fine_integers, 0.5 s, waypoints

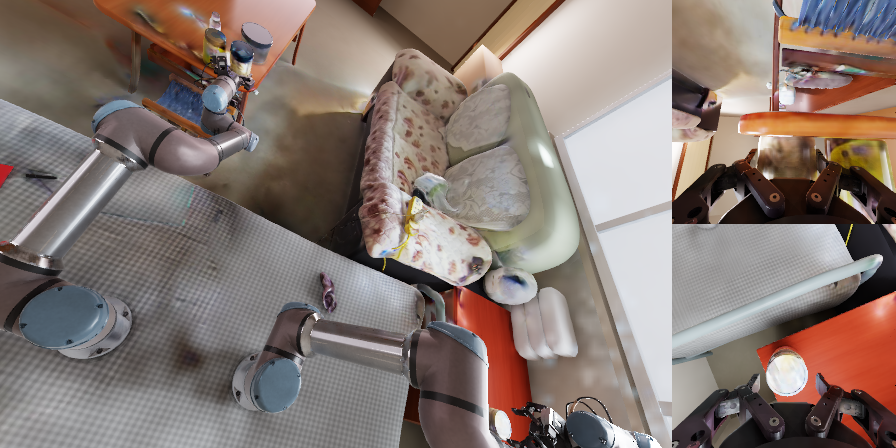R 88 -963 147, 0 0 -100, 92 -39 0, 87. L 1030 354 -9, 97 12 -21, -13 99 0, 88. Camera -6 -12 801, 55 -25 -79, 26 -85 45
8797,-96338,14689,-26179,-17325,-21,8703,102976,35388,-929,-1145,17796,884,8752

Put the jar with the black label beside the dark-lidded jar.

8797,-96352,14691,-26167,-17348,-15,8760,103533,35412,-953,-1145,17796,885,4760
